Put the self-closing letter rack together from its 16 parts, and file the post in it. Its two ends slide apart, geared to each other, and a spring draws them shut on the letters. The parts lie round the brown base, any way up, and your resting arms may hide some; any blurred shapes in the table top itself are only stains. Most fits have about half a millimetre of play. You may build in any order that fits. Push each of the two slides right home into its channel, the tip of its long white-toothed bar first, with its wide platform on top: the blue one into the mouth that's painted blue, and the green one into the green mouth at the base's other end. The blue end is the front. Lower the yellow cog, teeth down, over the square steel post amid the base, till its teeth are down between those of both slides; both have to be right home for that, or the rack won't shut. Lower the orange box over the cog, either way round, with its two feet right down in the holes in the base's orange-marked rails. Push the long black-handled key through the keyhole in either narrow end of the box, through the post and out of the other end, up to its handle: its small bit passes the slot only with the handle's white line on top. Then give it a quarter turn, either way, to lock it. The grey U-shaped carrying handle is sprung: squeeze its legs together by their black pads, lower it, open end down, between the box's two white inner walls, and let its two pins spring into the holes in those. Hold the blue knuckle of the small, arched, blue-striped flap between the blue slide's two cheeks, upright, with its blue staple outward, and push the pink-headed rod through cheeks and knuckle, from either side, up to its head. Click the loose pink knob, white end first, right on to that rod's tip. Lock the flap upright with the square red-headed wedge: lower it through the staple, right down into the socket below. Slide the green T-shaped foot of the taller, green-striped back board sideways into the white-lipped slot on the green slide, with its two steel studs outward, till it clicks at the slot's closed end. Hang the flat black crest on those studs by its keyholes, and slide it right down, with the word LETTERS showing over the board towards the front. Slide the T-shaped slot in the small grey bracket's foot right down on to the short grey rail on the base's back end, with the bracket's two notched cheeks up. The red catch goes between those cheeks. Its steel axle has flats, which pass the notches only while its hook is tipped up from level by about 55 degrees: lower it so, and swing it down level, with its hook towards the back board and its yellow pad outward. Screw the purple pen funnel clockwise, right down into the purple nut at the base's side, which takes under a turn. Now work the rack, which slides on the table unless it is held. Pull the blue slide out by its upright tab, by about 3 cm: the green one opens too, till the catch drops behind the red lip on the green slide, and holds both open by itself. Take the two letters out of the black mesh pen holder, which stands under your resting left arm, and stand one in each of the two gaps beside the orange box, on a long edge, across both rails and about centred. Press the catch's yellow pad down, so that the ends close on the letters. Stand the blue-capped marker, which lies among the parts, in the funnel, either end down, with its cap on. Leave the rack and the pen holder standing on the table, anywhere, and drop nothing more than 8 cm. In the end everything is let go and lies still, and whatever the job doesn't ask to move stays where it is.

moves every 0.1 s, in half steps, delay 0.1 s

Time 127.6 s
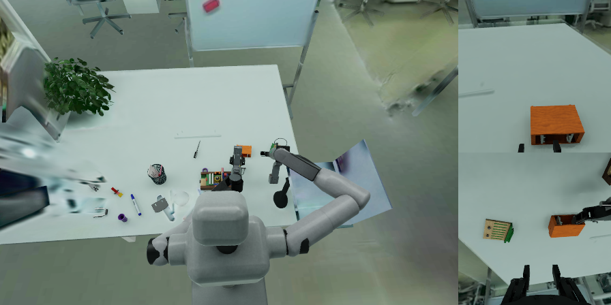C559 R552793423488583554401486499033e617723333 L515827440507549587600500492044e458786323

L502520518
L505512515
L505508515
L505506515
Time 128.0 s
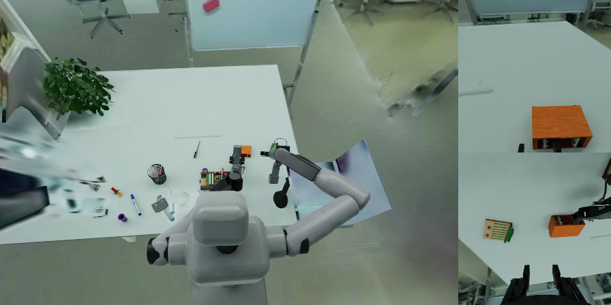C559 R552793423488583554401486499033e617723333 L515830443506550587600500493044e459784327

L505506513
L505504513
L505504513
L505504513
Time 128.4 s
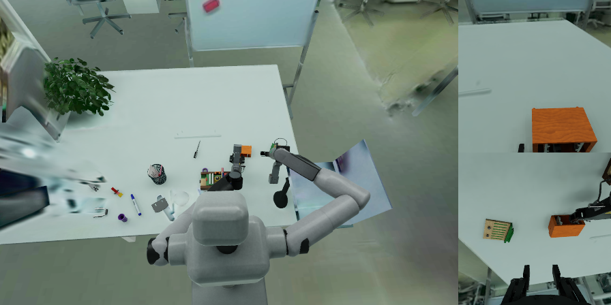C559 R552793423488583554401486499033e617723333 L515832446507550586600499493044e459781331

L505502507
L503498503
L504498501500500500460
L504498499500500500460
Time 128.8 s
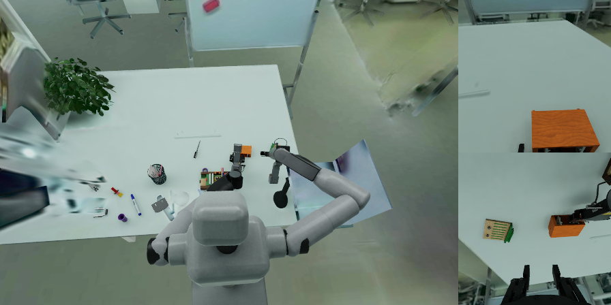C559 R552793423488583554401486499033e617723333 L515833447507550587600500492037e459779333

L503496501500500500469
L502498499500500500476
L502500499500500500476
L502500499500500500475
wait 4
L500488500
L500476500
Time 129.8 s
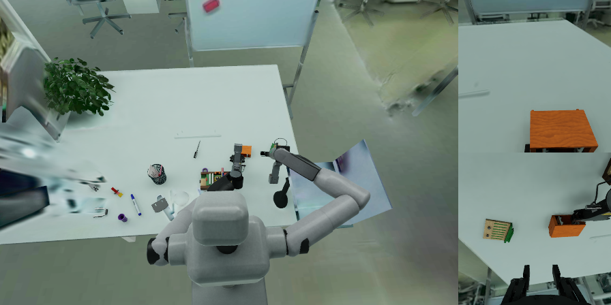C559 R552793423488583554401486499033e617723333 L516832447506550586600500493025e458779334

L499458503
L494448502
L494424500e461492516
L492408496e458488519
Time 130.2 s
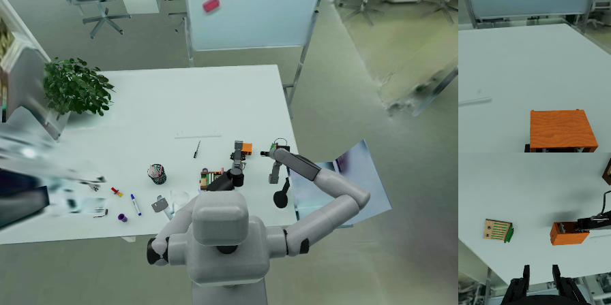C559 R552793423488583554401486499033e617723333 L515822446506551586600499493025e454778335

L489390493
L486392486
L482406481504502499490
L482418479506502500490
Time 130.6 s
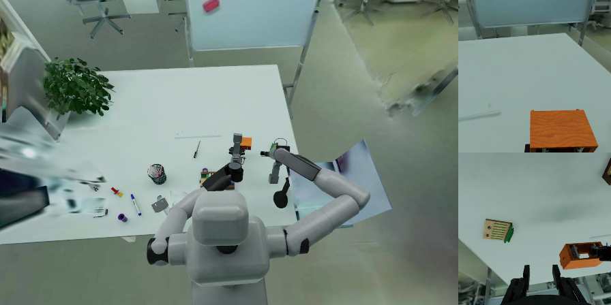C559 R552793423488583554401486499033e617723333 L514804444506550586600500492025e448777337

L480438480519506510490
L483452483530512519490e442496500
L484468480537514525490e434494499
L485464482544516527490
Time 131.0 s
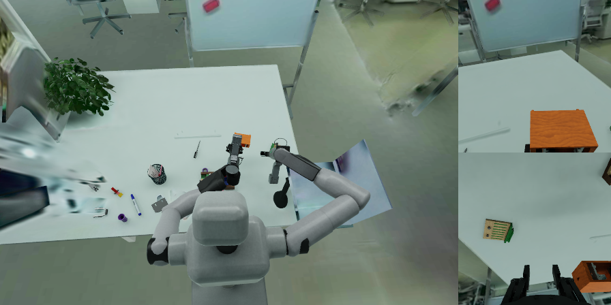C559 R552793423488583554401486499033e617723333 L510789440508532594598514487025e437777336

L486470479544518529490
L484476480544518529490
L484478480544518529490
L484480480543518531490
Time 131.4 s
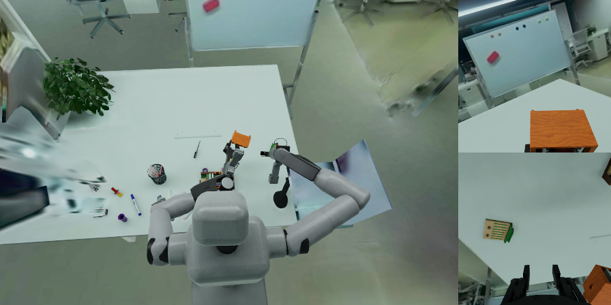C559 R552793423488583554401486499033e617723333 L508782435517501599591537484025e426774336

L485482482543518531490
L482486485543516531490
L482488485543516531490
L482488485543518531490
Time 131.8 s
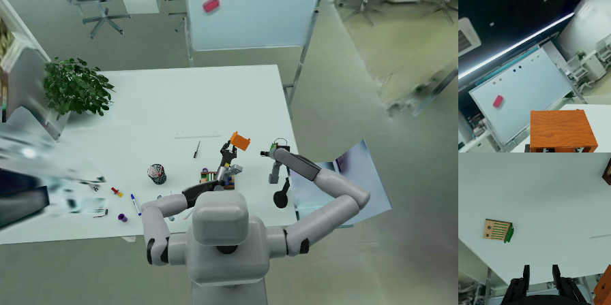C559 R552793423488583554401486499033e617723333 L506777431533475591579560489025e418770336

L483488487541518532490
L481488488541516532490e475482503
L481488488541516532490e480482503
L479492489541516532490
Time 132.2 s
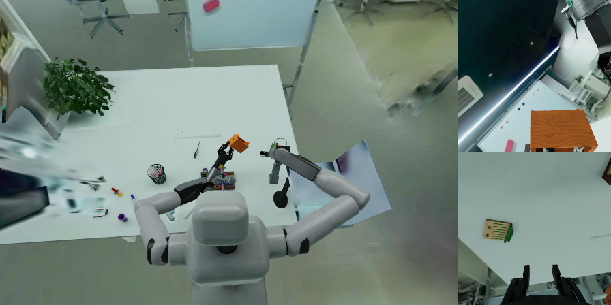C559 R552793423488583554401486499033e617723333 L504774427552458574563578500025e413765338

L479490489541516532490
L481490490540518534490
L481490490540518534490
L481488490540516534490
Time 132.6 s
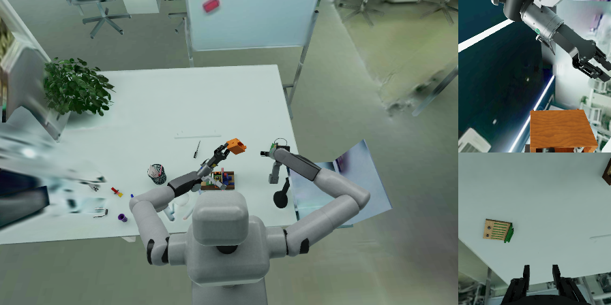C559 R552793423488583554401486499033e617723333 L502772423570453554546587516025e411760340

L483492487540516534490
L481492488540518534490e493472511
L481492490539518537490e493472511
L478488493538516535490
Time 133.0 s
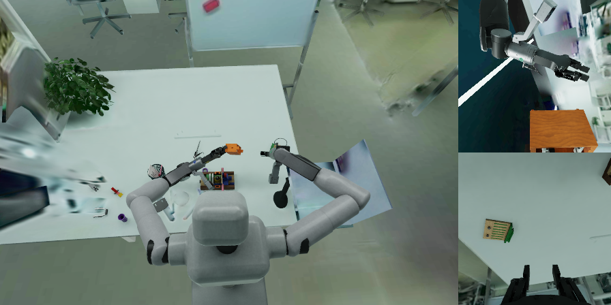C559 R552793423488583554401486499033e617723333 L500771419587461529527589536025e410753343

L480488490538516535490
R500500500498502501500 L481492490537516538490
R498500501495506504500 L483494487537516538490
R496500501495510504500 L483492487537516538490
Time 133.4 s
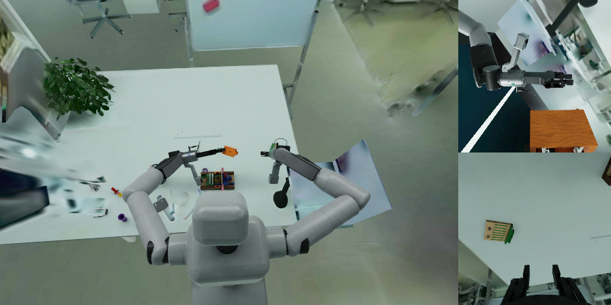C559 R552793422488584553401484502033e616723334 L497770415599484506509580560025e408743347

R487504500491520510500 L483494487536518540490
R478508499486528514500 L482494485536518540490e485450501
R470514500481536518500 L484494485536516540490e482450496
R461518499478542521500 L484492486534514536490
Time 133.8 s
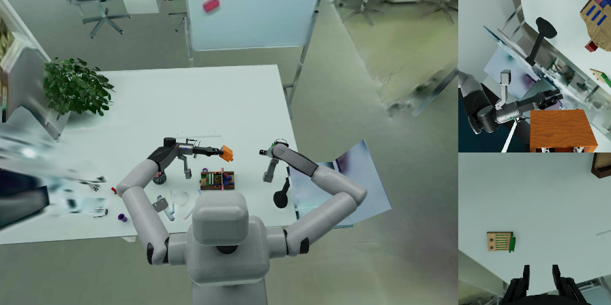C559 R550794422489587548405478520033e614724337 L495771411599511494497565576025e406733348

R454522497478544521500 L483494483535516538490
R450524497478542521500 L483500483534516541490
R450526497476542522500 L483500483533516543490
R450526497476544522500 L484502480533516543490
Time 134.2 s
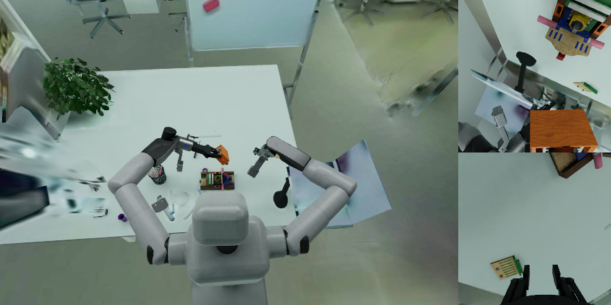C559 R541798422489592537421469553033e608726345 L491772408590542489491543590025e404721346

R447528496476544522500 L484506478532516542490
R447528496476544522500 L483508476530516542490
R449528495475544520500 L484512478530514540490
R447528494476544522500e465512526 L486514478526514537490
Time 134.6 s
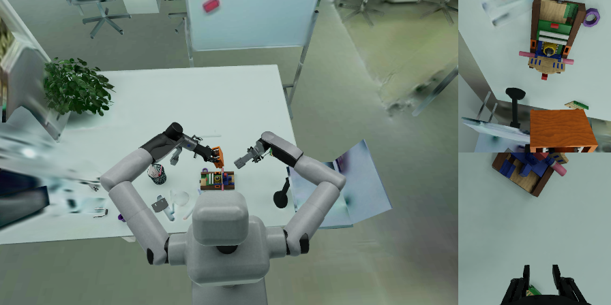C559 R530804422483596523453471584033e600730352 L488775403568573494492516598025e402708344

R447526494476544522500e468514522 L487520477522512532490
R454526497477544519500 L490524478521510529490
R454524497478542521500 L490538474513508519490
R457522494479538518500 L490550472506504511490
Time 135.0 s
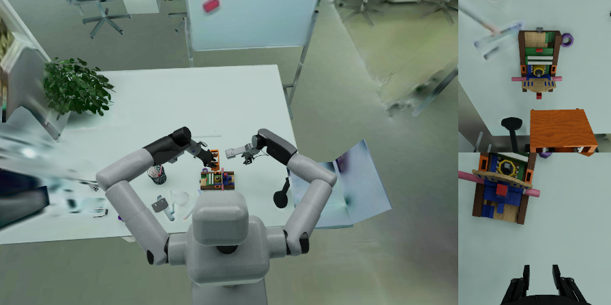C559 R520808421474596515487482597033e594734355 L485781399552585501497501600025e402703342

R466518495481534518500 L489570474
R468516494483530517500 L490584474
R477514496486526514500 L495584481
R481510494489520510500 L499574485
